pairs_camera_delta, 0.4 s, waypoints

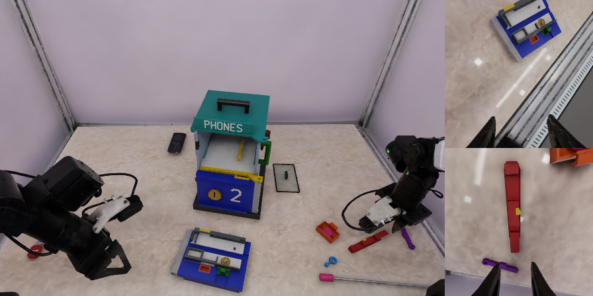R 420 189 719, 2 74 67, -41 -60 68, 34. L -201 211 545, 45 61 65, 67 25 -70, 59. Camera 664, 0 -76 -65

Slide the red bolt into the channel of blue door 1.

R: position x=+0 y=+30 z=+23 rotation rx=-1.5 ry=-0.3 rz=+0.6 grip=+1 | L: position x=+0 y=+0 z=+0 rotation rx=+0.1 ry=+0.1 rz=-0.1 grip=+1
